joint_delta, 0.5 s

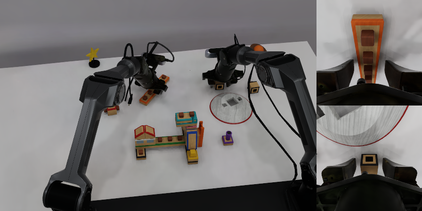R joints 11 147 -107 -6 35 19, 540 -189 22, 35 -1 -94, 3 100 0, 53. L joints -23 154 -119 -12 32 25, 549 52 21, 39 -31 -87, 62 78 1, 53. Camera -489 151 1047, 68 -7 -73, -11 -99 0

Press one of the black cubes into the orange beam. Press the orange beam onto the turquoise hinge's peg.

R499504491503509497457 L500501499500499500457
